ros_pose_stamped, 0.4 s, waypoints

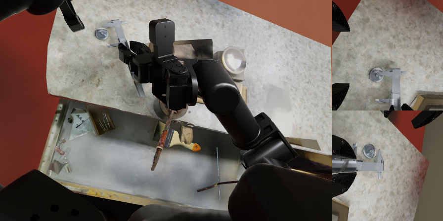R 433 129 57, 59 37 -72, 50 -86 -4, 24. L 484 285 73, 17 -29 -94, -87 -49 0, 91. Camera 112 236 722, 23 -34 -91, 13 -92 37
right_pose: {position: {x: 0.4332, y: 0.1293, z: 0.0572}, orientation: {x: -0.897, y: -0.234, z: -0.357, w: 0.115}}
right_gripper: {position: 0.0239}
left_pose: {position: {x: 0.4836, y: 0.2853, z: 0.0734}, orientation: {x: 0.851, y: -0.496, z: 0.148, w: 0.087}}
left_gripper: {position: 0.0906}

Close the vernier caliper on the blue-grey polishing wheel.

right_pose: {position: {x: 0.4322, y: 0.1355, z: 0.0515}, orientation: {x: -0.896, y: -0.238, z: -0.357, w: 0.116}}
right_gripper: {position: 0.0000}
left_pose: {position: {x: 0.4834, y: 0.2852, z: 0.0731}, orientation: {x: 0.851, y: -0.497, z: 0.148, w: 0.087}}
left_gripper: {position: 0.0903}
